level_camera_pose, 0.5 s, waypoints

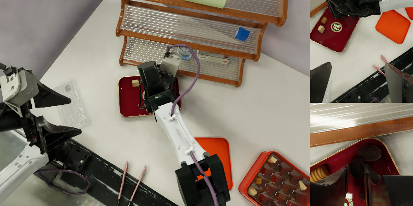R 39 732 296, 27 65 71, 93 1 -37, 21. L -193 442 96, 84 44 33, 46 -24 -85, 86. Camera 761, 0 96 27, 100 0 0
R510683324527565571593501463021 L452610274584544533546476415086

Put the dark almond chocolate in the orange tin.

R510667322526566570593501464015 L452610274584544533546476414086
